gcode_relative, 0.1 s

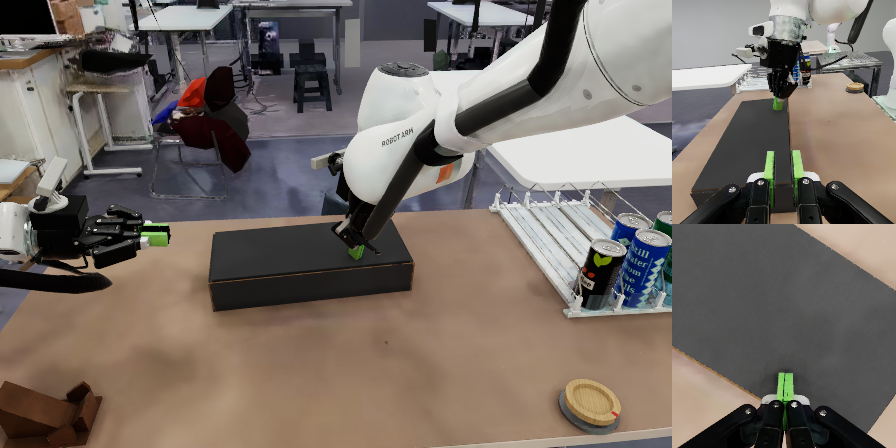R 552 -40 82, 20 15 -97, 58 -81 0, 0. L 501 277 163, 11 -99 -12, -99 -10 -9, 15. Camera -149 53 564, 85 -7 -52, -8 -100 0

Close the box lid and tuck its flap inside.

T1 G91 G1 X0.0 Y0.0 Z-0.5 A0.0 B0.0 C0.0 S0.0
T2 G91 G1 X0.0 Y0.0 Z0.0 A0.0 B0.0 C0.0 S14.4
